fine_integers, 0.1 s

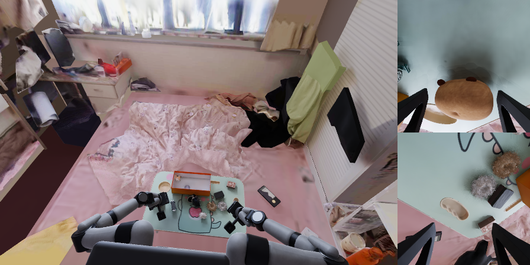R 343 -208 133, 39 16 -91, 53 77 37, 60. L 418 231 24, 30 0 -95, -41 90 -13, 74. Camera -122 -30 1197, 71 4 -71, 7 -100 2
34339,-20772,13302,8892,26428,4086,6019,41756,23067,2427,-6343,27740,-965,7408

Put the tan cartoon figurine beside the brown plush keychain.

34545,-20985,13409,9007,26502,4096,6166,41513,23438,5412,-6379,27753,-961,7560
